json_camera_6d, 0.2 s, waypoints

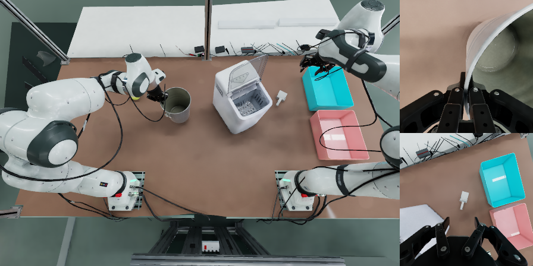R 585 -328 870, 6 25 97, 94 30 -13, 72. L -234 -190 997, 13 36 92, 99 -2 -13, 5. Camera 1066, -1 -32 -95
{"right": {"position": [0.585, -0.328, 0.870], "rotation": [0.325, -0.920, 0.217, 0.944, 0.302, -0.132], "gripper": 0.072}, "left": {"position": [-0.234, -0.190, 0.997], "rotation": [0.031, -0.933, 0.359, 0.992, -0.017, -0.128], "gripper": 0.005}}

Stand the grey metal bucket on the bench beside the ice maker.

{"right": {"position": [0.580, -0.306, 0.893], "rotation": [0.350, -0.926, 0.138, 0.931, 0.328, -0.159], "gripper": 0.066}, "left": {"position": [-0.211, -0.167, 0.978], "rotation": [0.006, -0.948, 0.319, 0.991, -0.038, -0.129], "gripper": 0.000}}
